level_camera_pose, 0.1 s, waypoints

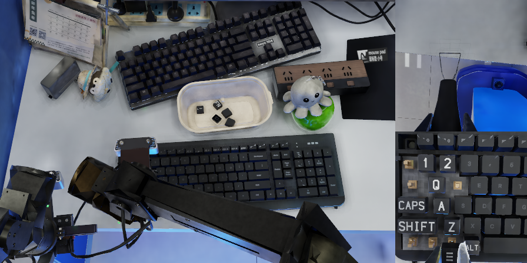R -120 825 266, -1 93 36, 100 -1 6, 14. L -267 792 182, -2 98 19, 100 1 8, 24. Camera 878, -3 90 43, 100 3 0
R470706317499593536600499506014 L433698296498598519600501508024

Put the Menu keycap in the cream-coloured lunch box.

R472704320499593537600498506011 L433698296498598519600500508000
